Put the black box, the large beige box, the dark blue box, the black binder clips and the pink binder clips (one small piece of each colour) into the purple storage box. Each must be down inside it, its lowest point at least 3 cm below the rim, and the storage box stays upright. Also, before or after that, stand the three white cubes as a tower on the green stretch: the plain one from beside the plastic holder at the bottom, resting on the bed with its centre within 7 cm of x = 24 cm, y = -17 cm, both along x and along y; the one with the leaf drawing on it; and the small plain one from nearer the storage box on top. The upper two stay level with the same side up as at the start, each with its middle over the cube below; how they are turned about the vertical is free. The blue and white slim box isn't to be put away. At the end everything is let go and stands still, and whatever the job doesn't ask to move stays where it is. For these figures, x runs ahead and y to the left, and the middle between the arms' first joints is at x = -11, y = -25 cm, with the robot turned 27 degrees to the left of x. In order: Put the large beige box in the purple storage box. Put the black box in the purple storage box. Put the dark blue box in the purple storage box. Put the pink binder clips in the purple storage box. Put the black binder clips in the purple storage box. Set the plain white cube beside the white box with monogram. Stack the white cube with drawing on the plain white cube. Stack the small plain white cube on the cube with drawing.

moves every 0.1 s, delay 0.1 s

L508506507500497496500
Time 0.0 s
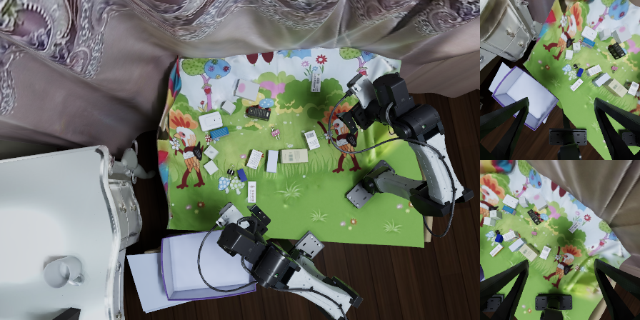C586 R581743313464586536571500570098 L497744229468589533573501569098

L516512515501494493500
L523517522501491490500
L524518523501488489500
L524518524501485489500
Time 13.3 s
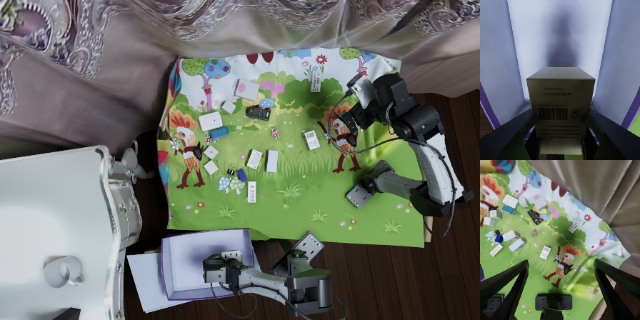C586 R581743313464586536571500570098 L490822183487599498491501600043

L521536501502501492500
L518535501501500494500
L520533501501500494500
L522531501501500493500
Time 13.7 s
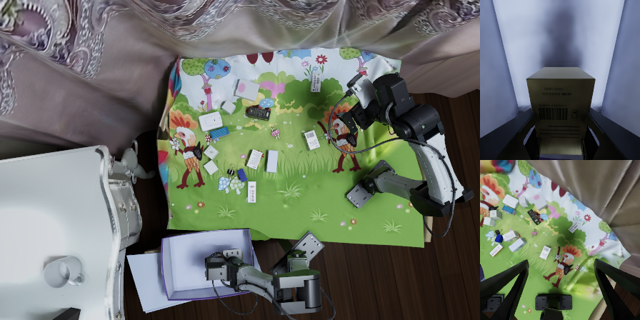C586 R581743313464586536571500570098 L491830183488599498492501600043

L518527501501500494500
L518526501501500494500
L519524501501500494500
L518522501501500494500
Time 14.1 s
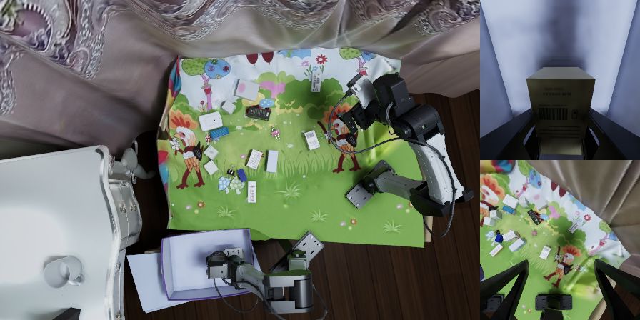C586 R581743313464586536571500570098 L491835183489599498492501600043

L518519501501500494500
L518516501501500494500
L518514501501500494500
L518513501501500494539
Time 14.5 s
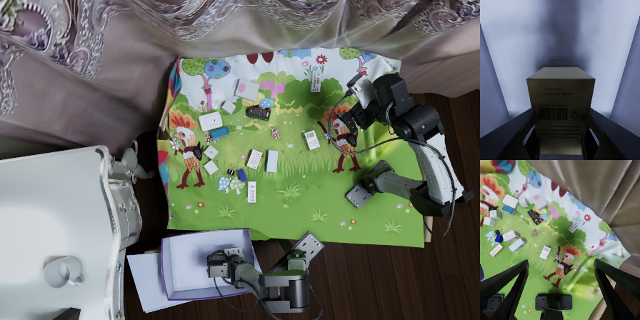C586 R581743313464586536571500570098 L491837183489599498492501600043

L517513501501500494539
L517512501501500494520
L514510501501500496500
L508505500
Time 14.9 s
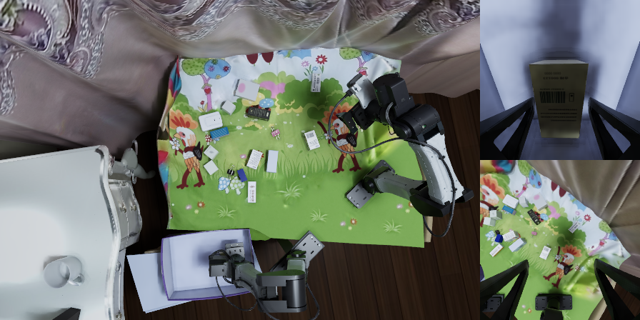C586 R581743313464586536571500570098 L494839183493600498492501600081

L504502500
L498501500
L495501500
L491500499
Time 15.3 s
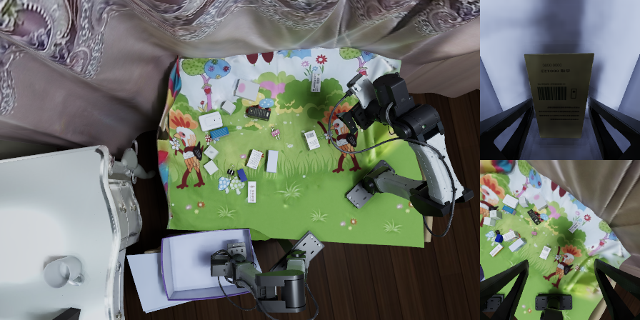C586 R581743313464586536571500570098 L496841183494600499492501600081

L488498499
L486496499
L488496499
L489496499
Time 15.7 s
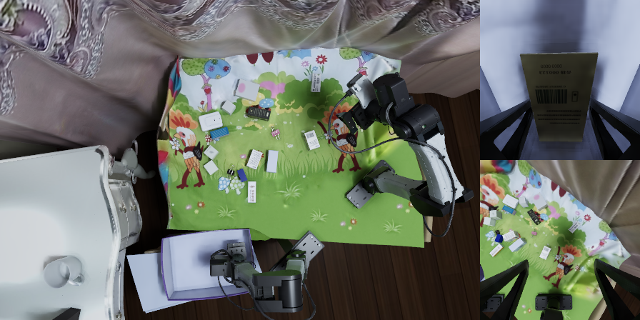C586 R581743313464586536571500570098 L496841183495600499492501600081

L490496499
L490496499
L492497500
L496498500
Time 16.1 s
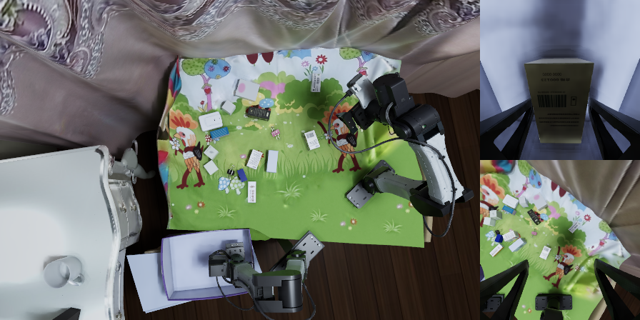C586 R581743313464586536571500570098 L494841183494600499492501600081

hold
hold
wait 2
L498495500
L495489500
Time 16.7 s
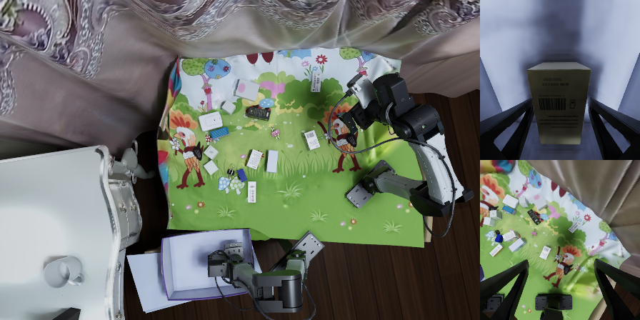C586 R581743313464586536571500570098 L493840183493600499492501600081

L492480500
L488472499
L489462499500500504500
L492457500500500505500
